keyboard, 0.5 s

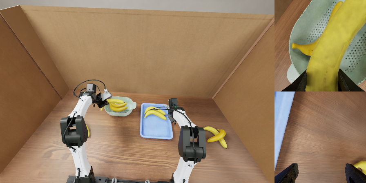R 334 794 476, 45 83 33, 82 -53 22, 58. L -238 737 576, 40 80 45, 55 19 -81, 33. Camera 901, 1 72 69, 100 -2 0

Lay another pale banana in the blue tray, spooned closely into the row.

R> d41 r2 s23 i6 e12 j3 L> d68 r4 s7 e7 x33
